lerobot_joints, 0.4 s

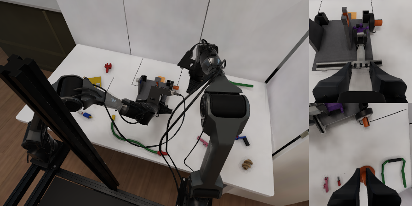R joints 14 106 -86 -3 61 -57, 406 -215 173, 22 2 -98, 93 -31 20, 12. L joints -65 127 -81 66 48 -110, 328 -63 73, 71 -1 -70, -3 -100 -1, 35. Camera -159 -195 799, 55 16 -82, 29 -96 0
{"right_j1.pos": 13.9, "right_j2.pos": 105.8, "right_j3.pos": -85.9, "right_j4.pos": -2.8, "right_j5.pos": 60.6, "right_j6.pos": -56.8, "right_grip.pos": 12, "left_j1.pos": -65.4, "left_j2.pos": 127.0, "left_j3.pos": -80.6, "left_j4.pos": 66.0, "left_j5.pos": 47.8, "left_j6.pos": -110.2, "left_grip.pos": 35}

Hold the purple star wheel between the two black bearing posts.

{"right_j1.pos": 13.9, "right_j2.pos": 105.8, "right_j3.pos": -85.9, "right_j4.pos": -2.8, "right_j5.pos": 60.5, "right_j6.pos": -56.8, "right_grip.pos": 11, "left_j1.pos": -66.2, "left_j2.pos": 128.8, "left_j3.pos": -84.1, "left_j4.pos": 63.6, "left_j5.pos": 51.2, "left_j6.pos": -111.5, "left_grip.pos": 0}
